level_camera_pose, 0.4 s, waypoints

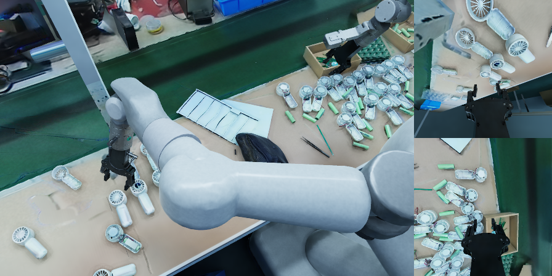R 434 809 775, -36 93 8, -32 -21 93, 44. L -253 794 335, -25 90 -36, 91 8 -41, 57. Camera 903, 0 86 51, 100 0 0
R608702444464593508468479593044 L437698334475590464591508459057

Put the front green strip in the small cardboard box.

R605706423475597505428478566045 L437698334475590464591508459058
